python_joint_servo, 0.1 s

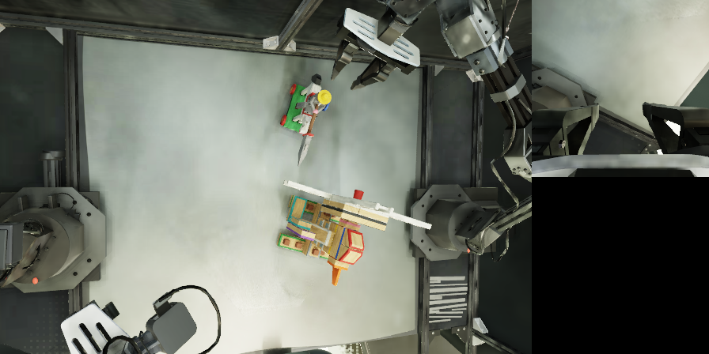R joints -49 36 -39 20 103 65, 314 -89 173, -36 14 -92, 33 94 2, 39. L joints -32 -30 35 -1 85 -60, -110 304 198, -5 -2 -100, -85 -52 5, 50. Camera 144 198 711, -3 -24 -97, 1 -97 24
right.servo_j([-0.855, 0.633, -0.684, 0.340, 1.800, 1.134])
right.gripper.move(0.039)
left.servo_j([-0.561, -0.528, 0.609, -0.011, 1.479, -1.055])
left.gripper.move(0.050)

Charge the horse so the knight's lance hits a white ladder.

right.servo_j([-0.778, 0.650, -0.643, 0.156, 1.657, 1.144])
